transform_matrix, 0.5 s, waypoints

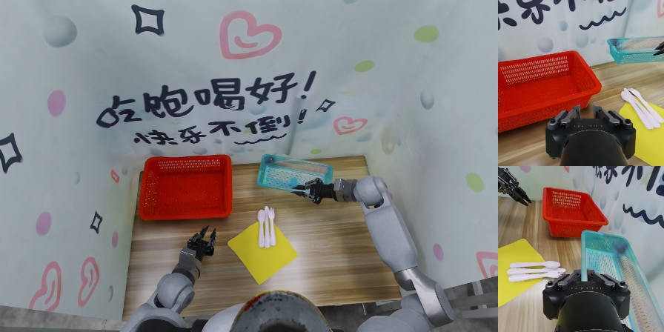R 520 -97 137, 23 78 -59, 97 -13 21, 11. L 357 195 130, 80 -19 -57, -24 -97 -1, 25. Camera 29 36 1257, 46 3 -89, 6 -100 0
right matrix: -0.086 0.970 0.227 0.520 0.619 -0.127 0.775 -0.097 0.781 0.207 -0.589 0.137; gripper: 0.011
left matrix: 0.554 -0.237 0.798 0.357 -0.141 -0.971 -0.191 0.195 0.820 -0.007 -0.572 0.130; gripper: 0.025

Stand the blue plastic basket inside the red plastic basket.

right matrix: -0.162 0.978 0.130 0.499 0.601 -0.007 0.799 0.080 0.782 0.208 -0.587 0.180; gripper: 0.001
left matrix: 0.553 -0.238 0.798 0.357 -0.142 -0.971 -0.191 0.195 0.821 -0.008 -0.571 0.130; gripper: 0.024
